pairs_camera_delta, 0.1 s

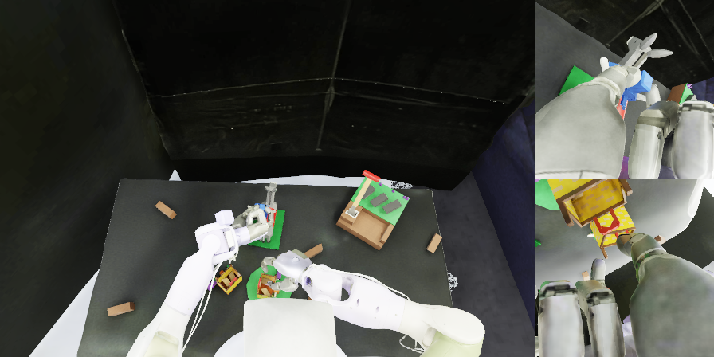R 2 301 1151, -51 50 70, 28 87 -41, 27, tips -40 -85 194, -37 -117 193, -18 -81 94, 4 -77 91, 19 -89 78. L -19 95 1202, 22 -75 63, 97 21 -10, 15, tips -39 89 191, -39 113 192, -19 77 97, 5 76 97, 19 85 80. Camera 1285, 1 -48 -88

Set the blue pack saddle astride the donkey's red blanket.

R: position x=+0 y=+0 z=+0 rotation rx=+0.0 ry=-0.1 rz=+0.0 grip=+2 thumb thumb_x=+0 thumb_y=+0 thumb_z=+0 index index_x=+0 index_y=+0 index_z=+0 | L: position x=+11 y=+5 z=+0 rotation rx=-3.9 ry=+4.6 rz=-1.3 grip=-15 thumb thumb_x=+0 thumb_y=+0 thumb_z=+0 index index_x=+0 index_y=+0 index_z=+0
